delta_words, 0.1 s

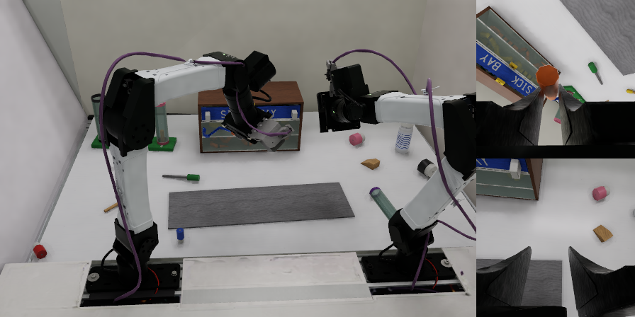R 250 634 1127, -9 47 88, 99 -5 13, 49. L 14 622 1055, 24 91 34, -66 41 -63, 18. Camera 822, 0 55 84, 100 0 0

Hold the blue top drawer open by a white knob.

R left 46 down 9 away 49 tipaway 12 cw 3 tipleft 4 open 1 L left 1 up 72 away 23 tipaway 2 ccw 1 tipright 20 close 18
